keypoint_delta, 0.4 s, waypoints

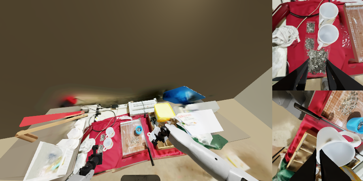R 207 829 248, -10 99 -2, -64 -5 77, 8. L -319 893 144, -5 82 56, 99 -1 12, 41. Base. Camera 1031, 0 67 74, 100 0 0

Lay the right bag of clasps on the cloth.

R463502503493498505497498487 L457549466459517468540515477 B500500500
